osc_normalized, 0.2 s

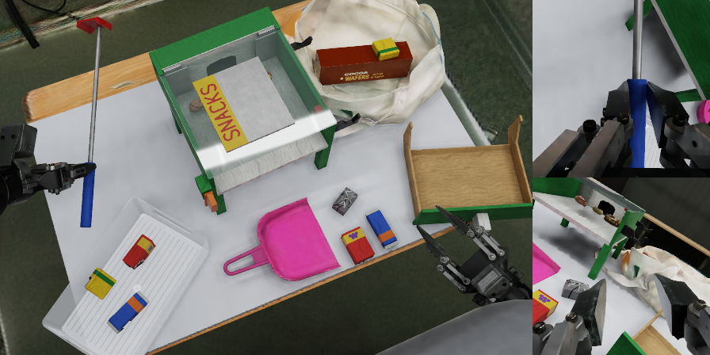R 267 -294 142, 95 29 -12, 30 -76 57, 43. L 533 177 184, 33 -57 -75, -45 -79 41, 16. Camera 107 48 979, 36 -14 -92, -37 -93 0

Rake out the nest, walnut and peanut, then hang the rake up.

[0.044, 0.095, 0.048, 0.199, 0.065, -0.053, 0.02, -0.089, -0.150, 0.064, -0.204, -0.007, 0.044, 1.00]
